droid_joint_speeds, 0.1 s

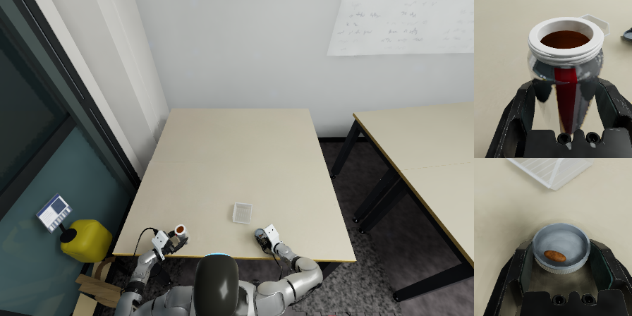R joints -46 -66 96 9 77 -29 5, 325 -146 14, 71 56 -43, 62 -79 -2, 50. L joints 23 72 9 -11 -63 -3 -40, 267 209 135, 72 -66 -20, -67 -74 1, 52. Camera -123 -60 1066, 67 3 -74, 1 -100 -2

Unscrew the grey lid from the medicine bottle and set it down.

[0.02, 0.05, 0.03, 0.08, -0.05, -0.01, -0.03, 0.21, 0.00, 0.00, 0.00, 0.00, 0.00, 0.00, 0.00, 0.86]
